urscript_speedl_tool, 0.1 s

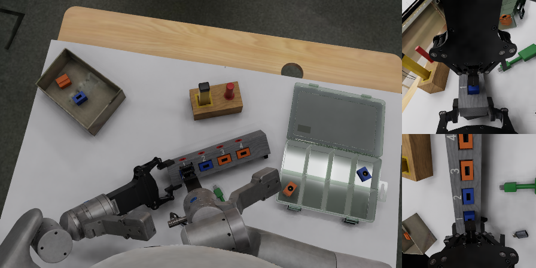R -24 873 138, -17 87 47, 28 50 -82, 0. L -63 902 144, 79 36 49, 28 50 -82, 44. Camera 944, 0 97 25, 100 0 0

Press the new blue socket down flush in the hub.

speedl(in_tool([-0.002, 0.001, 0.031, 0.00, 0.00, 0.00]), a=5) # right
rq_move(255) # right
speedl(in_tool([0.000, 0.000, 0.000, 0.00, 0.00, 0.00]), a=5) # left
rq_move(255) # left
